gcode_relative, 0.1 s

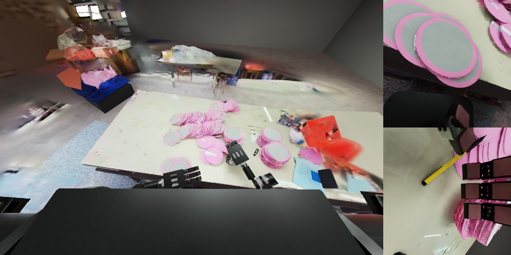R 565 -338 51, 41 75 -52, 90 -41 13, 30, tips -22 93 160, -35 120 149, -40 142 127, -36 162 102. L 304 58 64, -47 -61 -64, -85 52 14, 117, tips -32 -93 163, 55 -218 212, 50 -243 185, 46 -260 152. Base. Camera 108 -2 932, 65 0 -76, 0 -100 0

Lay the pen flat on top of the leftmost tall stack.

T1 G91 G1 X1.8 Y-0.4 Z-0.4 A0.0 B0.0 C0.0 S29.2
T2 G91 G1 X0.0 Y0.0 Z0.0 A0.0 B0.0 C0.0 S116.9
